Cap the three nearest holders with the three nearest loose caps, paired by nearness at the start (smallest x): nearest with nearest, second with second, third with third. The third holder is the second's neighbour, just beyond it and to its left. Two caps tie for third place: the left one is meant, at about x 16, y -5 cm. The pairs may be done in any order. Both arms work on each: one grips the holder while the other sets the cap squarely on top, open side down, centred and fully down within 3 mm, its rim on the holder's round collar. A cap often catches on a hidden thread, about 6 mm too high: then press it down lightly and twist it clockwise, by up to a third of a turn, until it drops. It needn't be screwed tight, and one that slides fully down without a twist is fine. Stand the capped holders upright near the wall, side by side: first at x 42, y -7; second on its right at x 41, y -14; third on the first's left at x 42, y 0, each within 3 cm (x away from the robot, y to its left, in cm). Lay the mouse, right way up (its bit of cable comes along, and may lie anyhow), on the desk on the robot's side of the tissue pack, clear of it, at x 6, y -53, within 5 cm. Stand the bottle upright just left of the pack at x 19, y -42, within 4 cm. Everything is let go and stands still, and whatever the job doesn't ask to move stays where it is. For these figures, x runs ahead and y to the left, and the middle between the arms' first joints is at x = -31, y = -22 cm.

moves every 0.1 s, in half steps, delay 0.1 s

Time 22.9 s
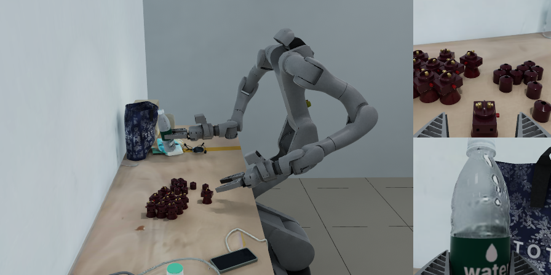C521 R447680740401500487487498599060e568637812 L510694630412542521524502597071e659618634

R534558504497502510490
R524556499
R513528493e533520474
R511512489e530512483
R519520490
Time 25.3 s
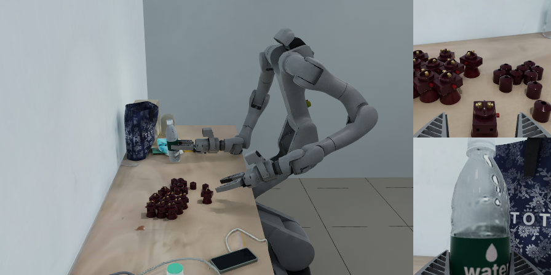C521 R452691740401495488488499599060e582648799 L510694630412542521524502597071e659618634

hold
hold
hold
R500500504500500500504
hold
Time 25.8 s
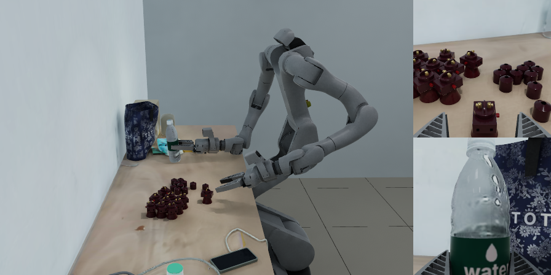C521 R452691740401495487487499599060e583648798 L510694630412542521524502597071e659618634

R504502502500500500508e524506487
R506502503e532508482
R519512496500500498514
R515508496
R506502499
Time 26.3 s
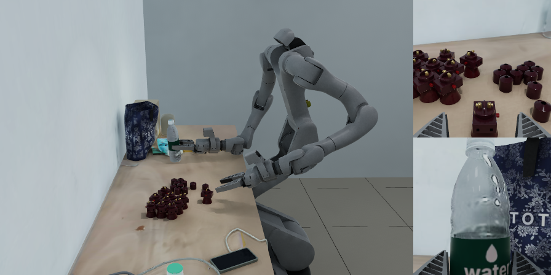C521 R454691740401495488488499599072e587649796 L510694630412542521524502597071e659618634

R504500500498500500493e524506485
R502500500498500500508e522506484
R511510493500500498512
R505504495500498500509
hold
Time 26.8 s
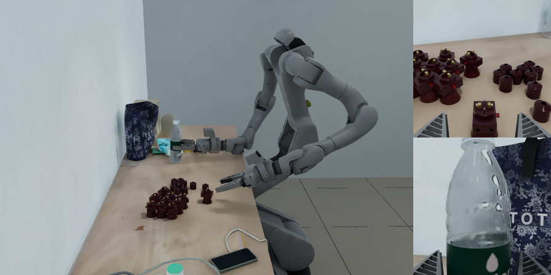C521 R455691740401495488488499599079e589649795 L510694630412542521524502597071e659618634

R496498502
R496498502
R498498502
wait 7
R516496502501500494500 L490512503
R532490504501500490500 L479526508
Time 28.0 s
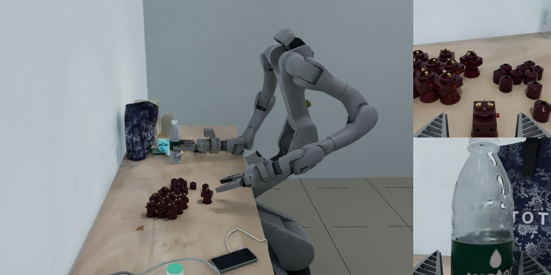C521 R455690740401496487487500599079e592647798 L509694630412542521524502597071e658620634

R570486508504498482500 L462544514500500502494
R595484513505496474500e584434574 L450552516500498502494
R600480502508490469500e581414584 L452536510
R609492485510484463500 L459520507
R572484466516474464493 L467518506
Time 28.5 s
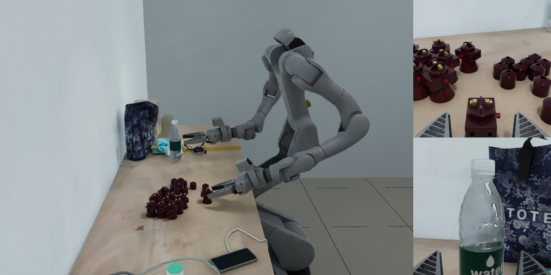C521 R473684741403517483482499598079e600632814 L499704633411541521524502597065e651628633

R538478454520466466493 L471516505
R523472444522462468490e433406573 L484510502500500500485
R521474442524462471494e423410553 L494504501500500500485
R535488440522462466491 L500502502500500498464
R527482443522462468494 L500502502500500498471
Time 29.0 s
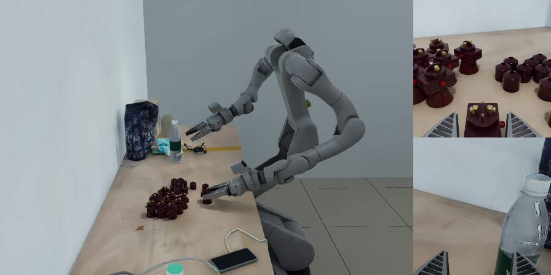C521 R476676730420548463455493589062e585610832 L496706634411541521523502597039e648631632

R527482441524460469492e429462504 L500502502500500500481
R538498448525460463494 L500502500500500500481
R514474449523462475493 L500486500500500500481
R490458444522460481495e363606433 L500470500
R489450420524452481495e319624396 L502452498500510500490
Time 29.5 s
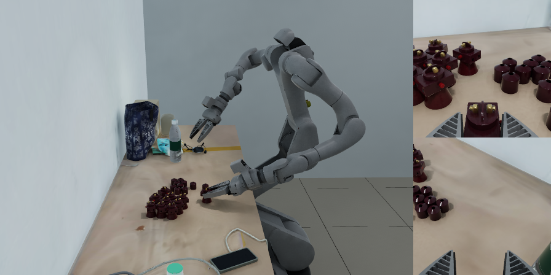C521 R484677722447573456432496573049e563606830 L496703634411541521524502597039e648630631

R496446395529440479500e275604363 L504446498500520500490
R507448372532426482500e247566337 L502462502500522500490
R513450357536416486500e234510328 L502480502500518500490
R517462353539408493500e242450333 L498492498500508500490
R516474363540408499500e263402339 L498498498
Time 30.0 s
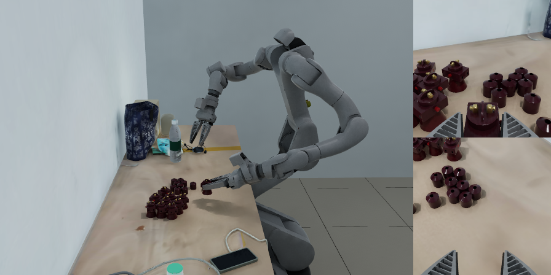C521 R487678705474585453414502551046e537617812 L496695635415541533537502593039e648627624

R512490379542412503500e293376343
R500504397541420507500e332372341
R493510409537430510500e371382344
R490508412529442509500e412392355
R498508411522450505500
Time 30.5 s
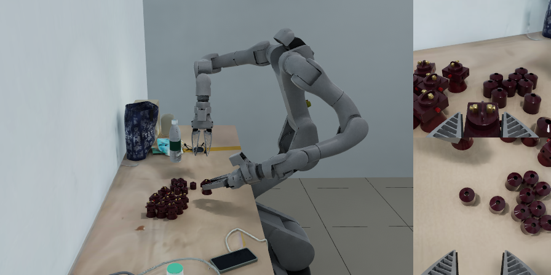C521 R493684682500596471400498493046e506600780 L496695635415541533537501593039e647627624

R504514414520454504500
R510528415516456504500
R514544413512456503500e502462381
R510540437506468503500
R505526456500480504500
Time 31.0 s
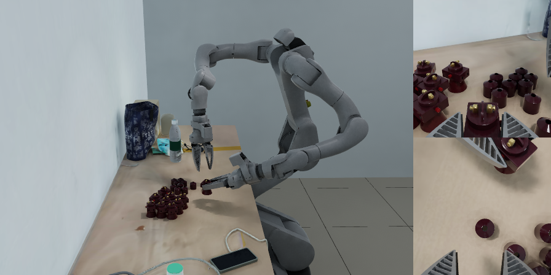C521 R497694662508599485410500457046e500587753 L496695635415541533537501593039e647627624

R500516482500492502500
R500508496
R496506504
R498506504
R498506504
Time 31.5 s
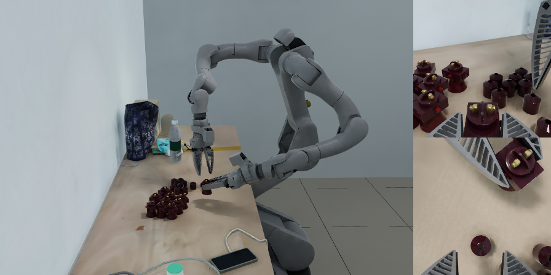C521 R497695661508599485411500455046e501587749 L496695635415541533537501593039e647627624

R498504504
R498502502
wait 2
R500510498
R501520494
R503538488
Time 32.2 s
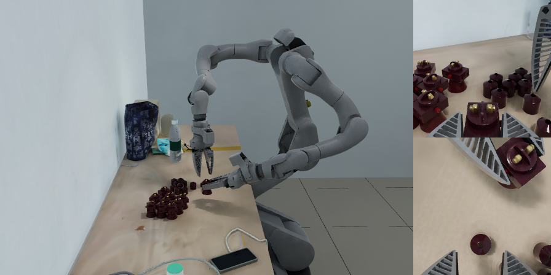C521 R497697661507599486411500455046e502589748 L496695635415541533537501593039e647627624

R508550483
R510548487
R507542491
R502534496
R502526496
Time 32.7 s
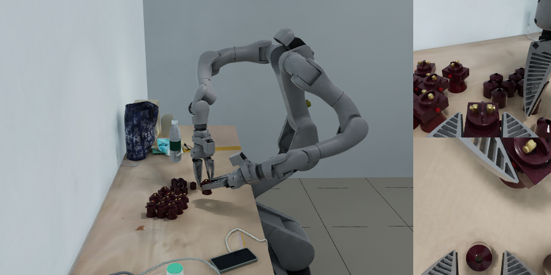C521 R498708659507599486411500455046e504595745 L496695635415541533537501593039e647627624

R500514496500500500491
R500506496500500500491
R500500498498500500473
R502496498498500500476
R502496498500500500486
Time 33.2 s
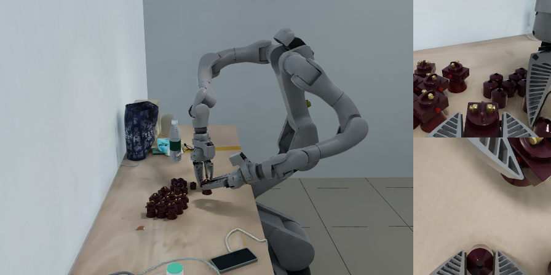C521 R498710659507599485411500455028e504597745 L496695635415541533537501593039e647627624

R500496498500500500486
R500496498500500500486
R500496498
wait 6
R502484500
R500468500
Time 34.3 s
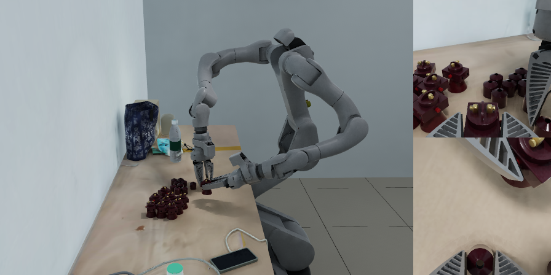C521 R498708658507599485411500455028e503594746 L496695635415541533537501593039e647627624

R493434507500494500490 L497500510
R490408515500488500490 L495500522
R481412524498474502490 L491500543
R476428535498460502490 L489504557
R469442545500454504490 L485504577
